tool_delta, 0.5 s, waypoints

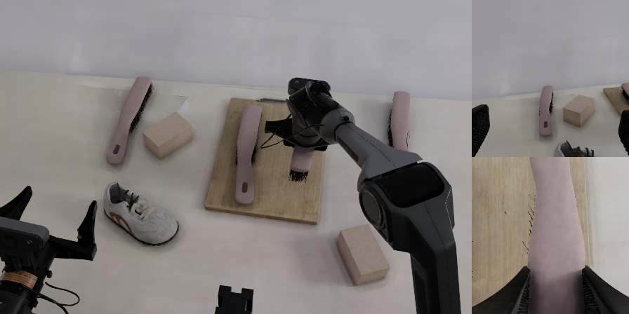R 145 782 685, 9 91 41, 98 0 -20, 36. L -279 651 443, 16 4 99, 98 14 -17, 100. Camera 885, 0 77 64, 100 0 0

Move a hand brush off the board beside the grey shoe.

R412433427537500419464
